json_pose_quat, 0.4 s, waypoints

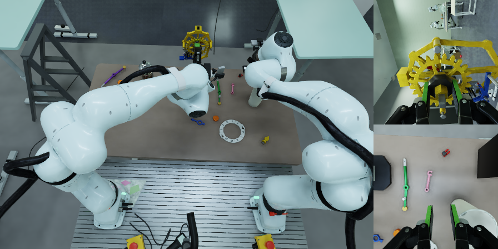R 575 -291 202, 34 4 -94, 9 -100 0, 32. L 592 -6 338, 100 2 -1, -1 2 -100, 38. Camera -143 27 1050, 44 0 -90, 3 -100 1
{"right": {"position": [0.575, -0.291, 0.202], "rotation": [0.010, -0.984, -0.046, -0.175], "gripper": 0.032}, "left": {"position": [0.592, -0.006, 0.338], "rotation": [0.510, -0.501, 0.502, -0.487], "gripper": 0.038}}

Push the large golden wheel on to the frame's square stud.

{"right": {"position": [0.576, -0.291, 0.202], "rotation": [0.009, -0.984, -0.046, -0.173]}, "left": {"position": [0.595, -0.006, 0.338], "rotation": [0.505, -0.504, 0.498, -0.492], "gripper": 0.005}}
